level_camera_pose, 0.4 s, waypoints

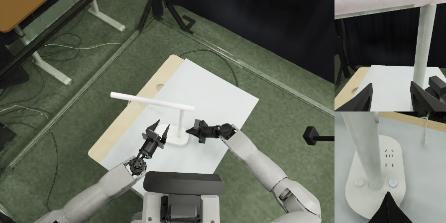R 115 1312 508, -85 49 20, 22 -1 98, 0. L -10 1108 462, 49 -2 87, 87 2 -49, 46. Camera 1374, 1 90 43, 100 -1 0
R529828377415549520522499598000 L498777365549498587587502451046

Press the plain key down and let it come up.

R527826370415547523525499597000 L488774370545486588589501455011
